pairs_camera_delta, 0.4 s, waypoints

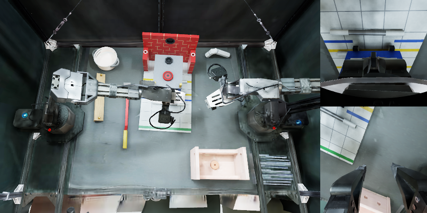R 226 -12 880, -21 21 96, 91 -31 27, 45. L 31 -56 957, 2 -4 100, -100 -7 2, 9. Camera 965, 1 -33 -95

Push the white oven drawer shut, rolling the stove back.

R: position x=+24 y=-42 z=+25 rotation rx=-0.3 ry=-1.2 rz=-0.6 grip=+1 | L: position x=+2 y=-7 z=-2 rotation rx=+0.4 ry=+0.5 rz=-0.3 grip=-4
